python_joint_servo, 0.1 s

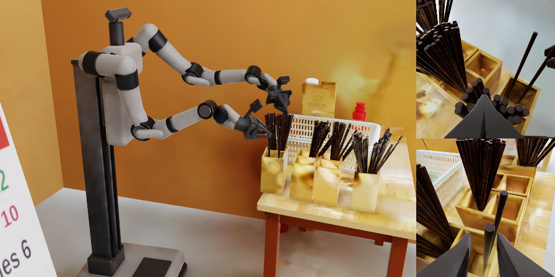R joints 4 -13 -3 -118 -17 50 -25, 664 -94 256, 88 31 -36, 28 -95 -13, 27. L joints -38 11 -11 -70 3 26 -58, 720 54 303, 43 -77 -47, -87 -49 -2, 0. Torso joints 659. Base. Camera 797 -1728 826, -21 92 -34, 98 22 0
right.servo_j([0.076, -0.224, -0.048, -2.063, -0.302, 0.876, -0.434])
right.gripper.move(0.027)
left.servo_j([-0.665, 0.198, -0.199, -1.229, 0.048, 0.448, -1.009])
left.gripper.move(0.000)
torso.move(0.659)
base.move(0.000, 0.000, 0.000)

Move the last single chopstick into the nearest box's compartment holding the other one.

right.servo_j([0.078, -0.224, -0.048, -2.069, -0.301, 0.879, -0.434])
right.gripper.move(0.028)
